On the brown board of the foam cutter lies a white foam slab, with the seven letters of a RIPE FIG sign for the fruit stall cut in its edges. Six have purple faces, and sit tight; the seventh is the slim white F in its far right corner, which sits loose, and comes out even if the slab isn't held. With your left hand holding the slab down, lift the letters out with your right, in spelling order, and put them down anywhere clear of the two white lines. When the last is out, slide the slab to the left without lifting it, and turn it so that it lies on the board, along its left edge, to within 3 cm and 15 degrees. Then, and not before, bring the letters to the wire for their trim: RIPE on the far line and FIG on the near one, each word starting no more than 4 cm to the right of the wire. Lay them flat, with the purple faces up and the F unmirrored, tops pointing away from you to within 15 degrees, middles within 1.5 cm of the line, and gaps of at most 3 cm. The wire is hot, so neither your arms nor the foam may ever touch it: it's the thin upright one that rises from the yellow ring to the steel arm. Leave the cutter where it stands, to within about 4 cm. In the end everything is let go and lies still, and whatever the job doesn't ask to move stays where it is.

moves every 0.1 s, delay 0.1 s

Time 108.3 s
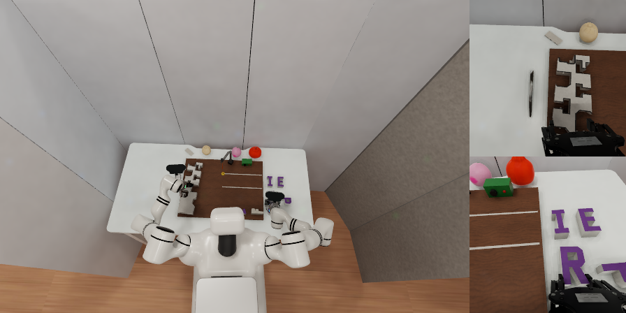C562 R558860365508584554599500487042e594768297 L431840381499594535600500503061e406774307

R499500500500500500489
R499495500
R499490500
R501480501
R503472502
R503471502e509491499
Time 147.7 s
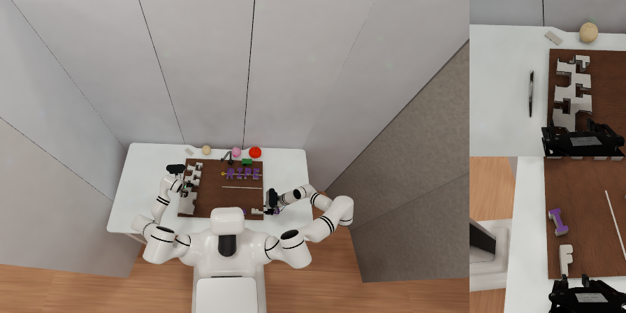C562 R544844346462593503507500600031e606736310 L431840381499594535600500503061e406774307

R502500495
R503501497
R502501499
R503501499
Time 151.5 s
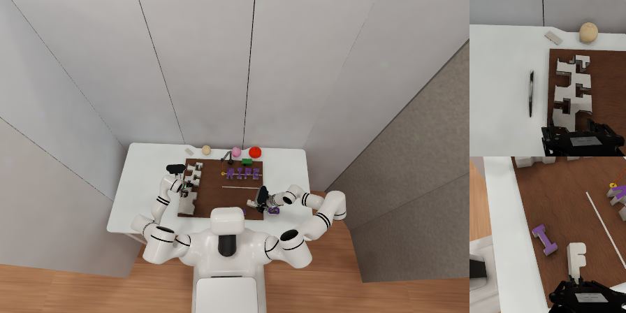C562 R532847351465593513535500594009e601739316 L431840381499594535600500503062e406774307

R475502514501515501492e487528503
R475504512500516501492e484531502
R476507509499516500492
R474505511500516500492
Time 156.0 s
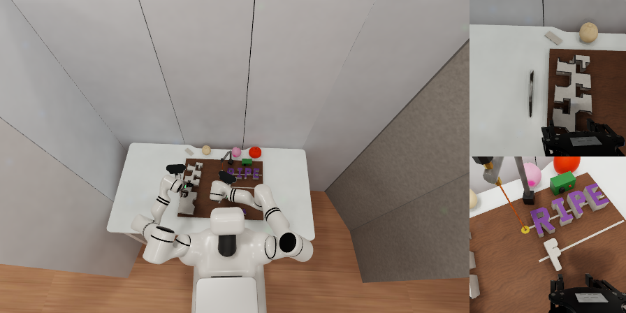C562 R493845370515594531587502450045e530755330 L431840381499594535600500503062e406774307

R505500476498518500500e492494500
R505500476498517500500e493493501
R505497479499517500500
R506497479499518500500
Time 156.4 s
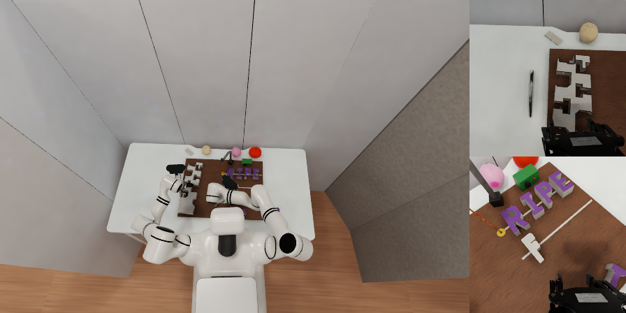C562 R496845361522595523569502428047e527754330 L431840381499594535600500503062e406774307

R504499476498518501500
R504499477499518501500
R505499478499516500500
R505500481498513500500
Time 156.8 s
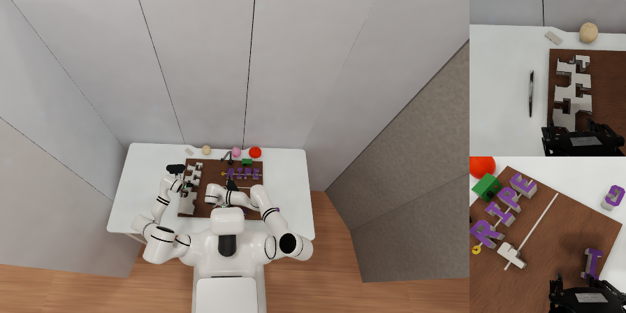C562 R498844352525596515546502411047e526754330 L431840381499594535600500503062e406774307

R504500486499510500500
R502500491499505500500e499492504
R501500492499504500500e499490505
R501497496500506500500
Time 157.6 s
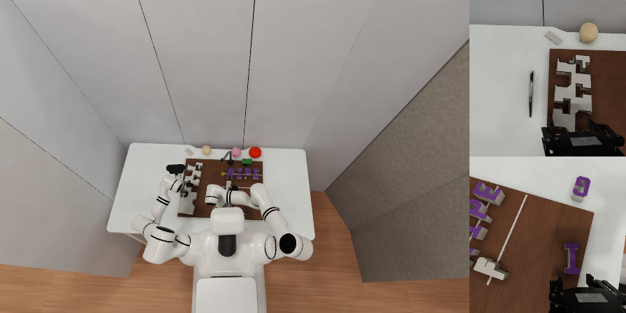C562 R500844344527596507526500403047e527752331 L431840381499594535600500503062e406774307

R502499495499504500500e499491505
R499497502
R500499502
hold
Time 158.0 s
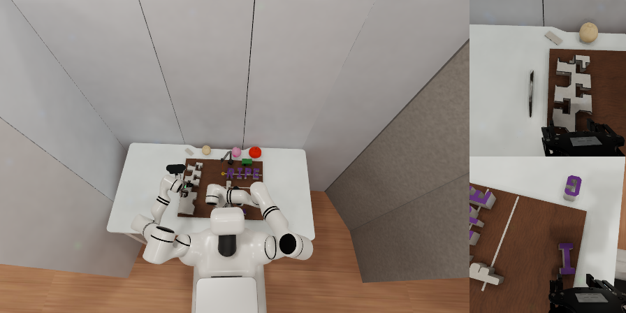C562 R500844342527596505521499402047e527751332 L431840381499594535600500503062e406774307

hold
R503512502501499499500
R505525502501498499500
R505529498
R505527497
R504520498
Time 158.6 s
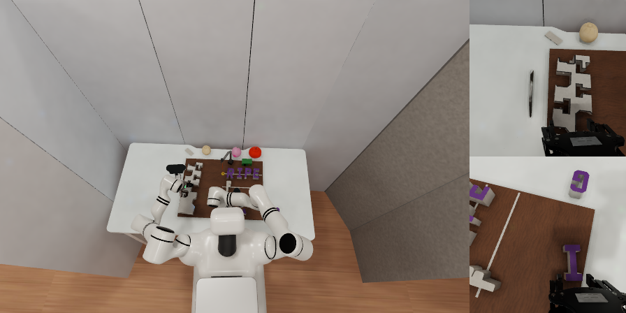C562 R503853344528596507523501403047e526754330 L431840381499594535600500503062e406774307

R501512497
R499505499499500501472
R499502499499500501472
R500501499500500500482
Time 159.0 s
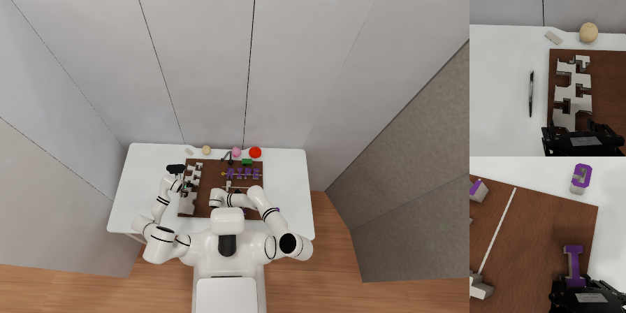C562 R503857343527596506523500403033e526754330 L431840381499594535600500503062e406774307

R500500499500500500490
R500500499500500500490
R500501499500500500490
R500496500
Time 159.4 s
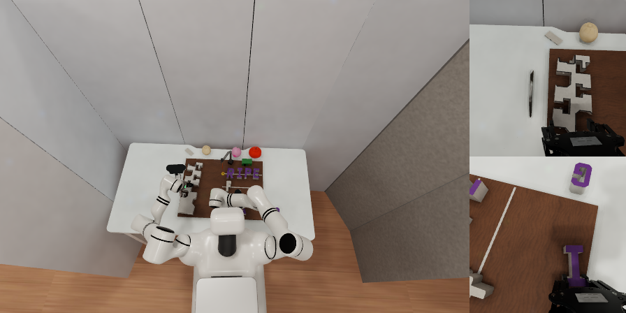C562 R503857343527596506523500403030e526754330 L431840381499594535600500503062e406774307

R500490500
R501484500
R501481501
R501480502
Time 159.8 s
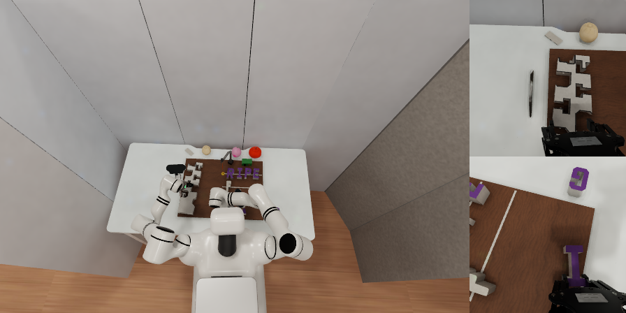C562 R503854343527596506523500403030e527752331 L431840381499594535600500503062e406774307

R501479502e501481509
R500487502e499486506
R499495504
hold
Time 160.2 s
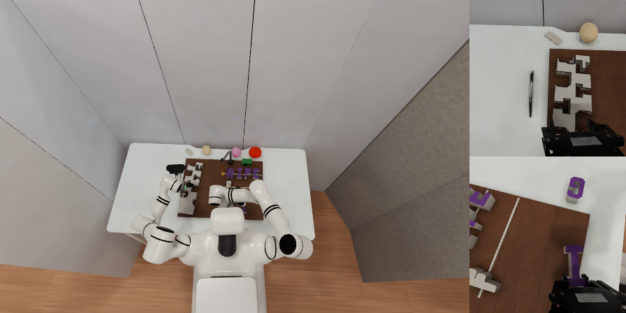C562 R504847343527596506523500403030e528747334 L431840381499594535600500503062e406774307

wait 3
R500501508500492500490
R501502516500484500490
R502503519501482500490
R501503519500482500490
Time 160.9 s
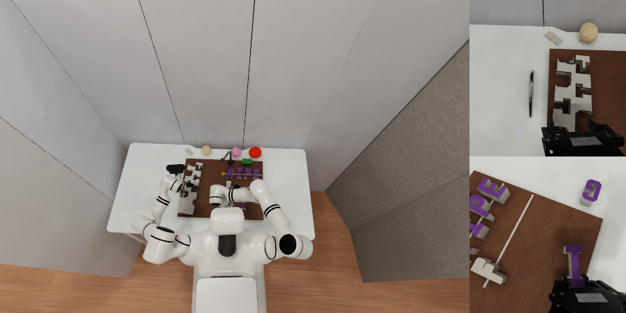C562 R504848347526596510538500408030e529746334 L431840381499594535600500503062e406774307

R501503519500482500490
R502503520501483500490
R502503518500482500490
R502503519500482500490
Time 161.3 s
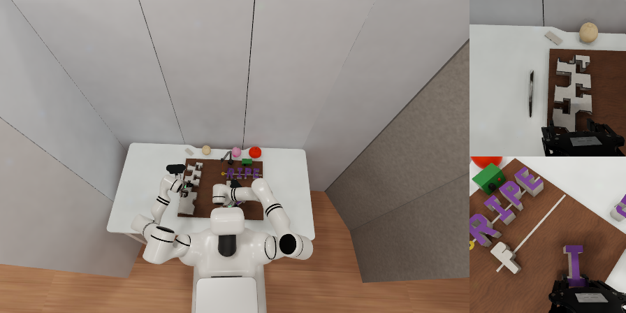C562 R504849355522596517563499422030e531745336 L431840381499594535600500503062e406774307

R502503519501483500490
R502503519501483501490
R502503519500482501490
R503503520500483500490
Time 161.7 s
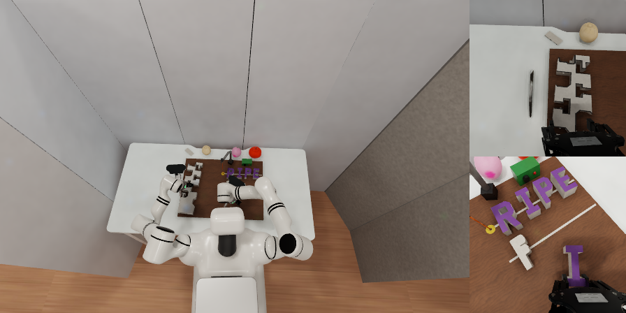C562 R504850363516596523582500443030e535745337 L431840381499594535600500503062e406774307

R502503519500483500490e515507500
R502503519500483500490e517509500
R505505518500484500490
R503504519500483501490
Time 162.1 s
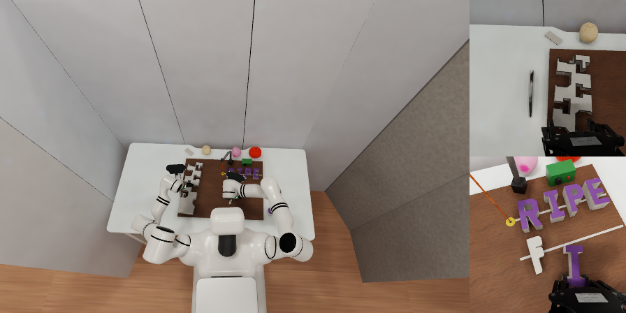C562 R504852369511596526593499465030e540746338 L431840381499594535600500503062e406774307

R503502512501491500490
R504502510501493500490
R501503511500488500490e510507498
R503502512500490500490e511508497
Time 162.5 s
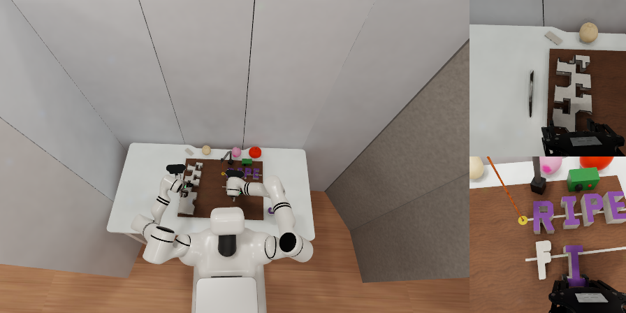C562 R503853376504596528599500486030e544747338 L431840381499594535600500503062e406774307

R504505507500495500490
R501507503
R500507502500498500490
R499508500
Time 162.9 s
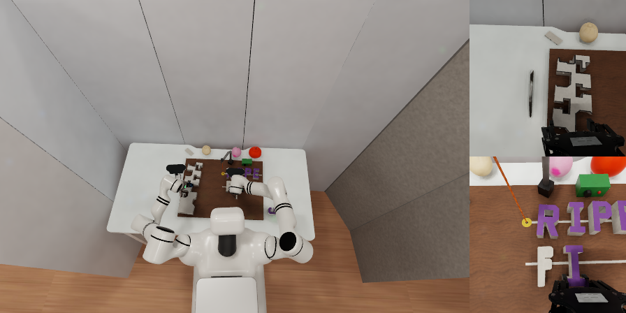C562 R504855379502596528600500494030e547749338 L431840381499594535600500503062e406774307

R499508501499498500490
R499506500
R500503499500500500514e501507497
R499502498500500500509e502506497
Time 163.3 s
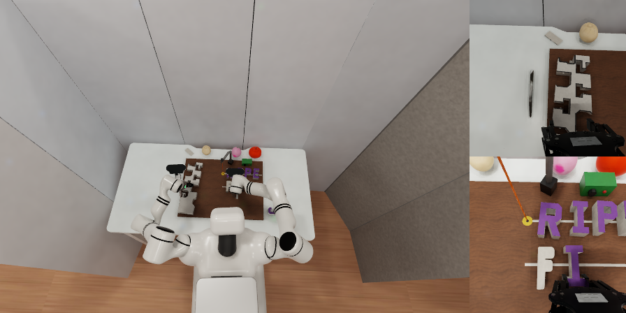C562 R504857380501596528600500496031e546750337 L431840381499594535600500503062e406774307

R500503496499500500505
R499501497
hold
hold
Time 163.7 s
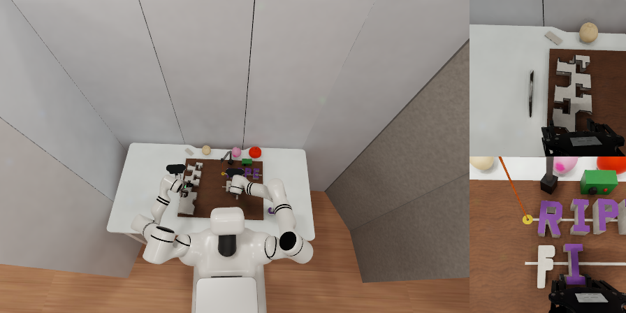C562 R504857379501596528600500496038e547751337 L431840381499594535600500503062e406774307

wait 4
R500486500500498500500
R500472500500496500500
R508471501501490500500
R515478498502484500500
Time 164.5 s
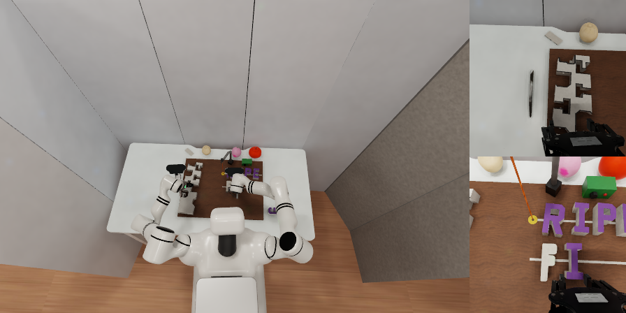C562 R503852378500596527600500500038e549749338 L431840381499594535600500503062e406774307

R526489493501483500500
R531496490501483500500
R534500488501484500500e547499487
R533500488500483501500e546500483
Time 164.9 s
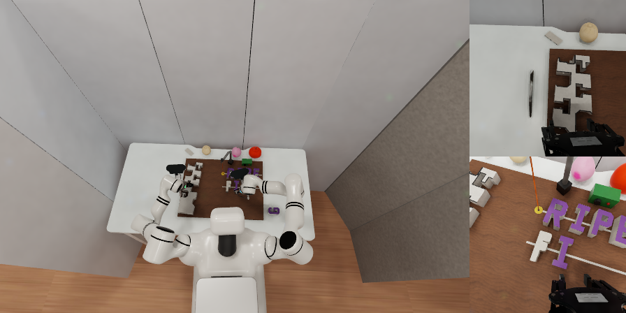C562 R512846374491596527595500530038e566743338 L431840381499594535600500503062e406774307

R534501486500484500520
R535501486500485500520
R533500486500484501512
R534500487501484501500e536492476
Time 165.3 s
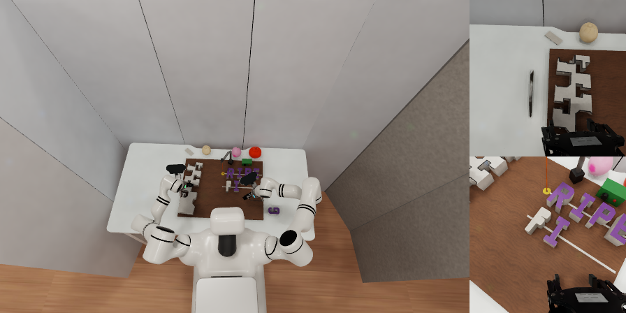C562 R524847368484596524583501555057e583741332 L431840381499594535600500503062e406774307

R533500487501484500500e533494475
R534501484500485500500
R533500485500485501500
R533500487500485501500
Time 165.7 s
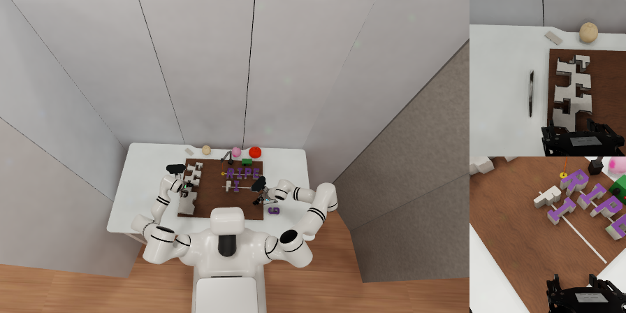C562 R535847363478595520567500574057e594737325 L431840381499594535600500503062e406774307

R534500489500485500500e520495477
R533499488500486500500e519501474
R535504480498487500500
R535503482499486500500
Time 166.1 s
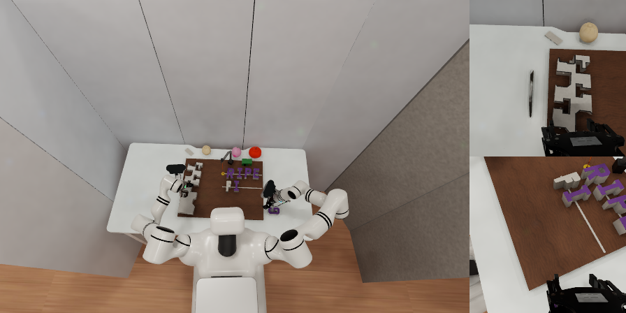C562 R546847358472595514543499590057e602734317 L431840381499594535600500503062e406774307

R531501487500487500500
R527502486499490500500
R521501489499492500500
R513501493499497500500
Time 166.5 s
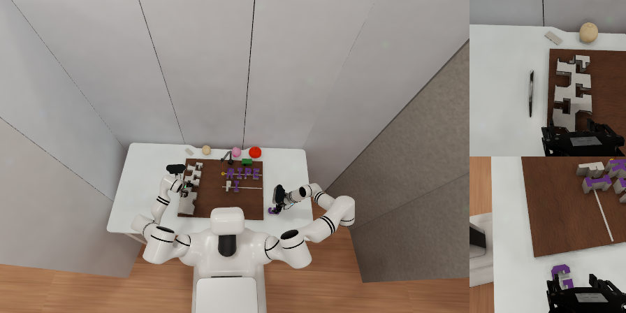C562 R559847351469595507519499598057e607734309 L431840381499594535600500503062e406774307

R511501495499497500500
R511500495500495500500
R511501495500496500500
R509500495499497500500
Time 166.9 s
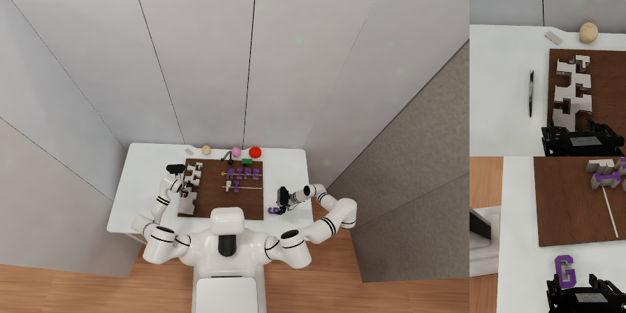C562 R563848350469595504513500599057e608735307 L431840381499594535600500503062e406774307

R509500497499497500500
R508500497500497500500
R507501496500497500500
R506501496
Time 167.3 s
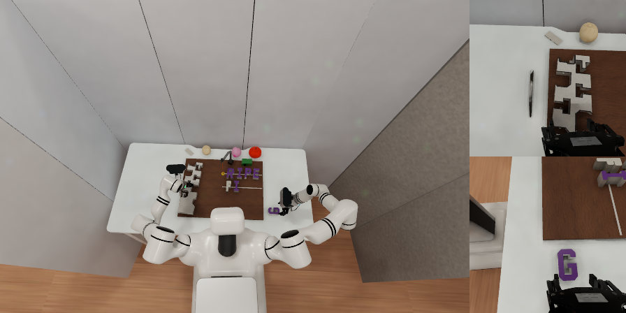C562 R566848348469595502506500600057e608735306 L431840381499594535600500503062e406774307

R505500499
R502500499
hold
hold
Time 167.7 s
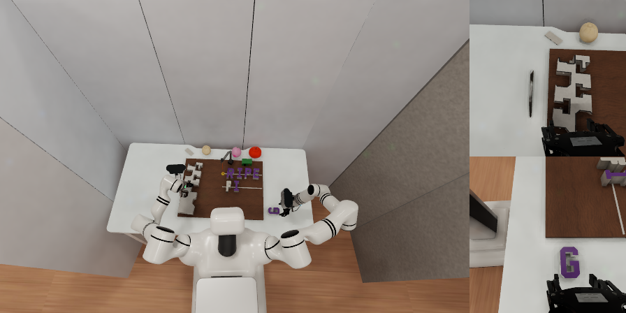C562 R567848347468595501505500600057e608736306 L431840381499594535600500503062e406774307

hold
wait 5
R499512502500499500500
R497524504
R491529502
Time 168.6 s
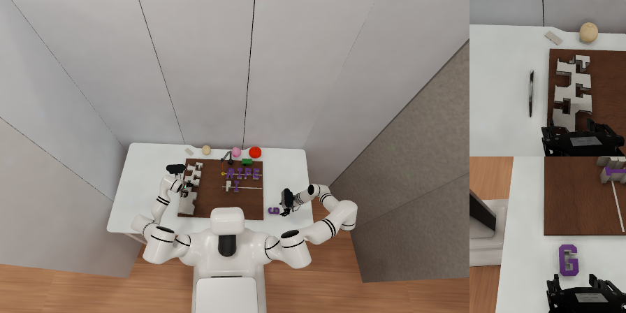C562 R568851348469595502505500600057e607738306 L431840381499594535600500503062e406774307

R488527501
R490519500
R493512499
R496506500500499500472
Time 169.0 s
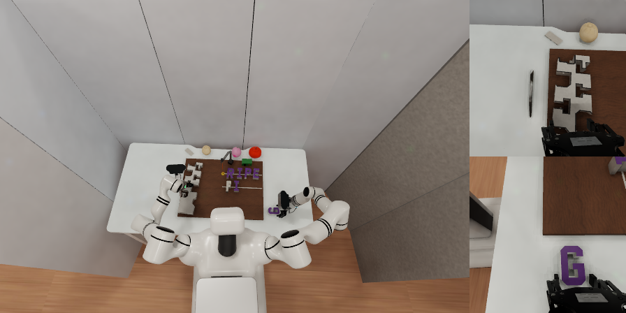C562 R565860348469595502505500600057e604745308 L431840381499594535600500503062e406774307

R498503499500499500472
R499501500500499500482
R499501500500500500490
R499501500500500500490
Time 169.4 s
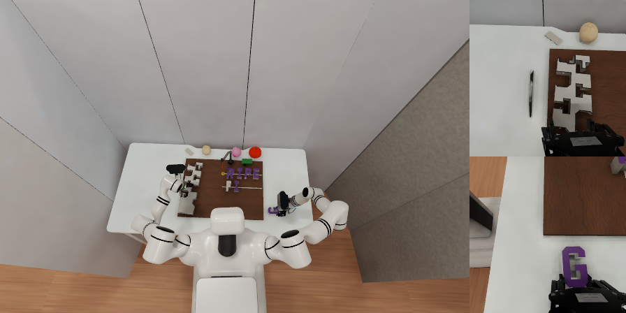C562 R565861348469595501504500600040e604746308 L431840381499594535600500503062e406774307

R499501500500500500490
R499496500
R499491500
R501480500
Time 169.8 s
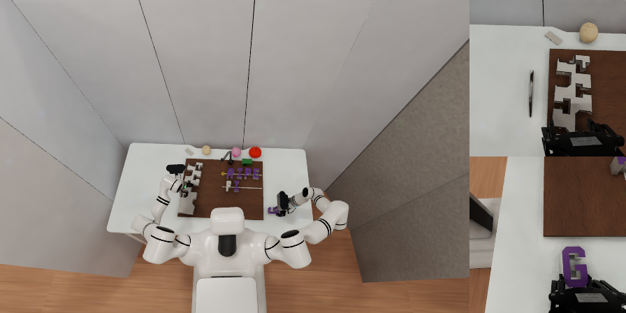C562 R564860348469595501505500600040e604746308 L431840381499594535600500503062e406774307

R502472500
R503470501
R503471502
R503483501
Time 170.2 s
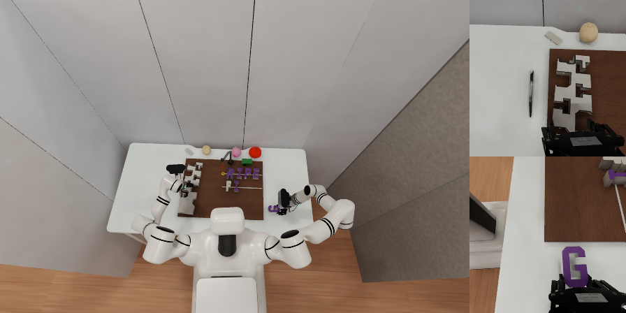C562 R564850348468595501504500600040e607738307 L431840381499594535600500503062e406774307

R503494501e501500497
Re500504497
R500501497
R499501498
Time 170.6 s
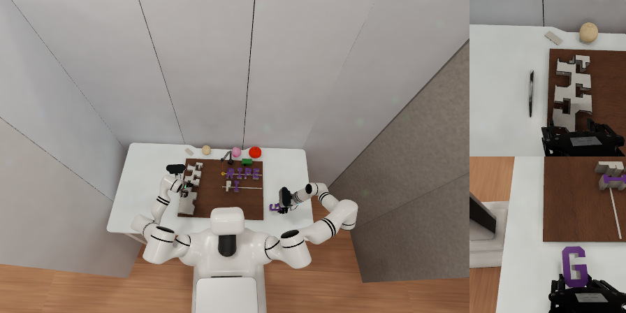C562 R565847349469595502504499600040e608736306 L431840381499594535600500503062e406774307

hold
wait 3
R492501506500508500490
R484502512500516500490
R478501515501516500490
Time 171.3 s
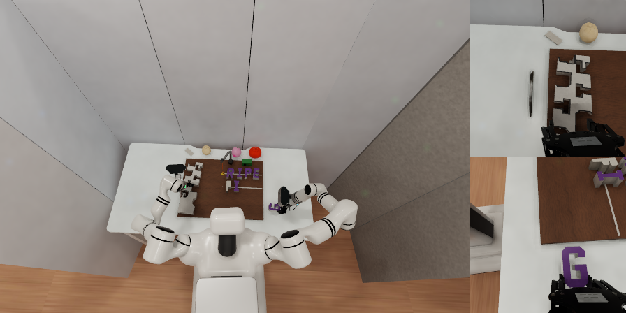C562 R563847349469595504515501599040e607736307 L431840381499594535600500503062e406774307

R478501516501516500490
R478501516502516500490
R478502516502516500490
R477501516502515500490
